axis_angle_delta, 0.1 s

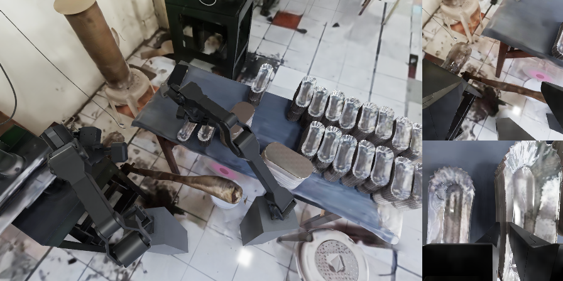R 392 -1 101, 18 -22 -96, -44 -89 12, 6. L 230 334 243, 62 -6 -78, -10 -100 0, 84. Camera -153 -2 915, 48 -3 -87, -10 -99 -2

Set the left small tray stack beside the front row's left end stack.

right position: 0.0 -0.1 0.3; rotation: 0.64 -0.77 -0.04 1.2; gripper: 0.0
left position: 0.0 0.0 0.0; rotation: -0.22 0.35 -0.91 0.1; gripper: 8.5
